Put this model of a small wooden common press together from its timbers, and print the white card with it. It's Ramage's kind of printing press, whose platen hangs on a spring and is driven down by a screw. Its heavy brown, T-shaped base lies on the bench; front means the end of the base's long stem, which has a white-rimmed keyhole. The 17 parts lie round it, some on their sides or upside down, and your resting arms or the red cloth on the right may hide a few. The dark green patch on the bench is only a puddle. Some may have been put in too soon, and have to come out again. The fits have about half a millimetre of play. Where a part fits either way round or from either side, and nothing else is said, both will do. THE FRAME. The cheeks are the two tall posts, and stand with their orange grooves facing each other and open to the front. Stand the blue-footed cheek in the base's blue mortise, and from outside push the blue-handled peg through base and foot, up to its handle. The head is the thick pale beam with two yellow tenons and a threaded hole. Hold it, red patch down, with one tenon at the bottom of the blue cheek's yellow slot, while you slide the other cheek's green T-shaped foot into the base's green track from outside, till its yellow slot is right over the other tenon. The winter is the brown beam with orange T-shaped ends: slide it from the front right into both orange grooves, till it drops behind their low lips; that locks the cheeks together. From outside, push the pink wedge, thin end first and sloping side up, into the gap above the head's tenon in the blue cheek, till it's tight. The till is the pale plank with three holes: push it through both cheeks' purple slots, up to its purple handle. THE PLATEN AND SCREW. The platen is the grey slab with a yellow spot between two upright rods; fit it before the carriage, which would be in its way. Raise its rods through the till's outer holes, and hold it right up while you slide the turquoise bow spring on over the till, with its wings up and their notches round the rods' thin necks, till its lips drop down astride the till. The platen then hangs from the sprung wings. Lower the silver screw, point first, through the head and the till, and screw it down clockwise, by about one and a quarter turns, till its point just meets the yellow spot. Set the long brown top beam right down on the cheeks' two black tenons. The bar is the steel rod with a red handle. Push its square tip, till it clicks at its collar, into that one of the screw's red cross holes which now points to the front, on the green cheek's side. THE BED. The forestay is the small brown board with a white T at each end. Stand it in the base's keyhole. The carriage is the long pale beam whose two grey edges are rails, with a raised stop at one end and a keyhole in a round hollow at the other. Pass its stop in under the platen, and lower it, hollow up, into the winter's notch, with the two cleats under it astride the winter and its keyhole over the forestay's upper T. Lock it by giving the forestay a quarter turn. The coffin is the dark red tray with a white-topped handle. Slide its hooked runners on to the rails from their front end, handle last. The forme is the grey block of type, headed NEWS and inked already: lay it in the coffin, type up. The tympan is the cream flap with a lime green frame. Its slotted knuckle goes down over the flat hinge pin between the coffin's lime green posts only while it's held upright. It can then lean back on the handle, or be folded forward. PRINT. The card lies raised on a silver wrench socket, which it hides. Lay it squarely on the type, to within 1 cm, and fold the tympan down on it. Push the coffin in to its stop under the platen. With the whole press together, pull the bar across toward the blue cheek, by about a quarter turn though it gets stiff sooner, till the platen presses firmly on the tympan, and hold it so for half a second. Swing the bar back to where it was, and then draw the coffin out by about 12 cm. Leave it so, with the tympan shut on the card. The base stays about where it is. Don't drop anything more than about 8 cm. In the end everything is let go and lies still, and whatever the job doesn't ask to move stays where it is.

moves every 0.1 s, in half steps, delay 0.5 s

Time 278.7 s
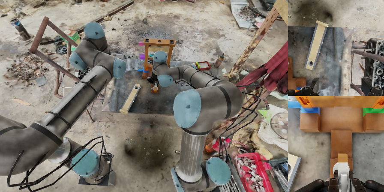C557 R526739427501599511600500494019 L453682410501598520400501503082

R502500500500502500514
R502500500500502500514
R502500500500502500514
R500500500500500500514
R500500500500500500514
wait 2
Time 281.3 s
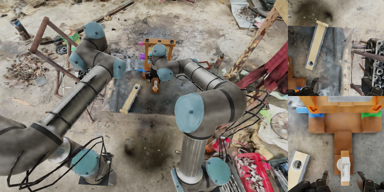C557 R521727426500600506600500490071 L453682410501598520400501503082

R368546450452528510500
R394548459468520507500
R429538473482512505500
R457526484490506502500
R478516491
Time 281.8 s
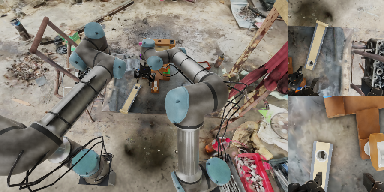C557 R499732421491597476596502472078 L453682410501598520400501503082

R488508497
R494504498
hold
hold
hold
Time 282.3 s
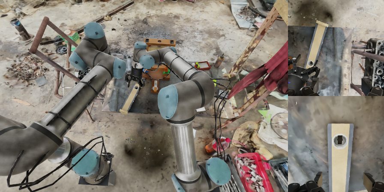C557 R486738416486592464593501464078 L453682410501598520400501503082

hold
hold
R500522498
R498544494
R498562492
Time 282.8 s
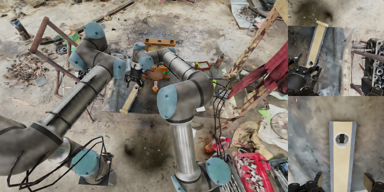C557 R485739416485592464593500464078 L453682410501598520400501503082

R497574488
R498568490
R498560490
R498544492
R498532494
R500520496
R500512498
R500508498500500498460
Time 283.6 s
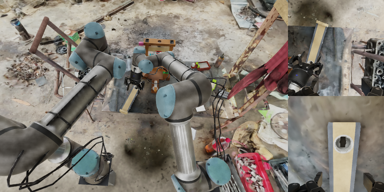C557 R485748415485592464593501464078 L453682410501598520400501503082

R500504498500500498460
R500502498500500498460
hold
R502500500500500500460
R502500500500500500460
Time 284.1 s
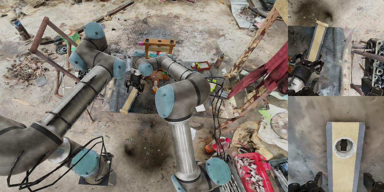C557 R485751414485592464593501464078 L453682410501598520400501503082

R502500500500500500460
R502500500500500500460
hold
hold
hold
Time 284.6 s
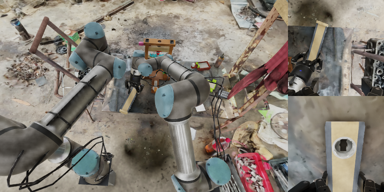C557 R485752414486592464593500464056 L453682410501598520400501503082

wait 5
R502474500502498502490
R502448500
R504436502506484506490
R506428504513470511490
R512420507519448517490
R520416507527428523490
R528414507531412525490
R536412506535400526490
R540414506535394524490
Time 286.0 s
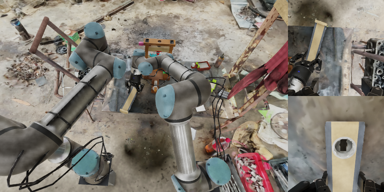C557 R485747414486592465594501467056 L453682410501598520400501503082

R544416504537390524490
R546420502537388520490
R546424500537386518490
R548430500537384516490
R548436498535384512490
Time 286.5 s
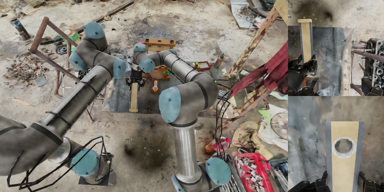C557 R489735415488596473598515510056 L453682410501598520400501503082

R550440496535384510490
R550446494534384506490
R550450492534384504490
R552454492534384500490
R552460490532384499490
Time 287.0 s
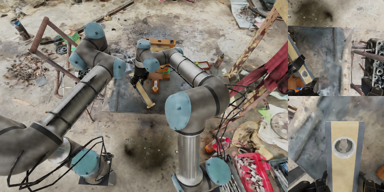C557 R496724415490598485573517566056 L453682410501598520400501503082

R553464488532382495490
R553470488532382491490
R553476486532382489490
R555482485529384485490
R555488485529384483490
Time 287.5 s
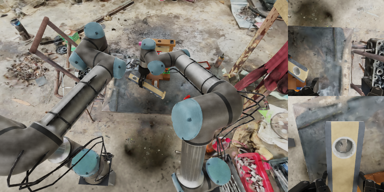C557 R503717413493600498521504598056 L453682410501598520400501503082

R555496487527384479490
R557504487527384477490
R558514491527384473490
R558522493527386469490
R552534502525390467490
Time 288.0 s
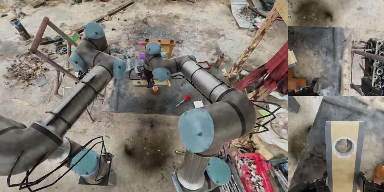C557 R512714411496599510460489591056 L453682410501598520400501503082

R548544508523396467490
R539550516519410469490
R529554525517424473490
R519548525511448481490
R513544523507466488490
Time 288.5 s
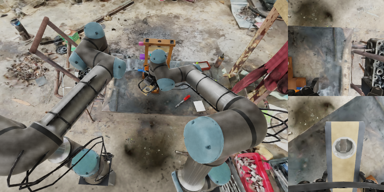C557 R520716410499597523414488550056 L453682410501598520400501503082

R507530518504482494490
R505518512502490496490
R502510508
R500504504
hold
